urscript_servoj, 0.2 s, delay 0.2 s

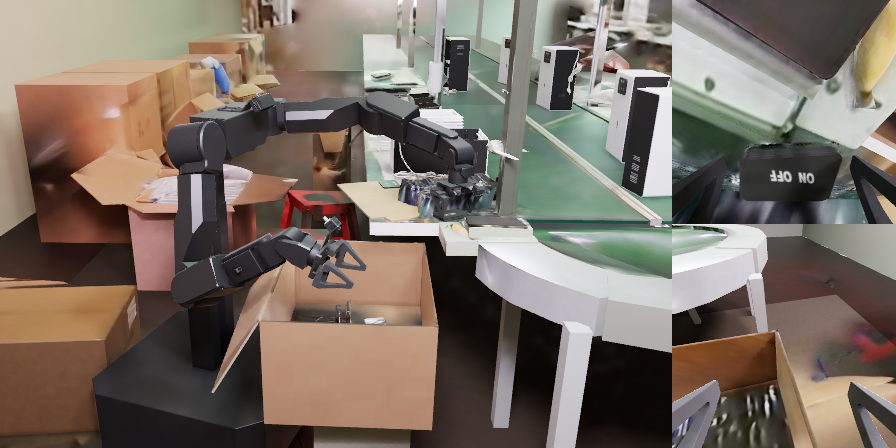R joints -10 20 -13 -108 -24 7 52, 488 -346 25, 94 2 -34, 2 -100 1, 99. L joints 93 -17 -115 40 106 -21 -76, 624 177 24, 0 0 -100, -67 -74 0, 99. Camera 902 -1604 631, -32 88 -34, 94 34 0
servoj([-0.1751, 0.3521, -0.2336, -1.8933, -0.4125, 0.1146, 0.9047]) # right
rq_move(2) # right
servoj([1.6246, -0.2891, -2.0075, 0.7010, 1.8424, -0.3725, -1.3259]) # left
rq_move(4) # left

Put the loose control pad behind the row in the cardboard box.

servoj([1.6071, -0.2834, -2.0113, 0.6880, 1.8361, -0.3829, -1.3136]) # left
rq_move(0) # left
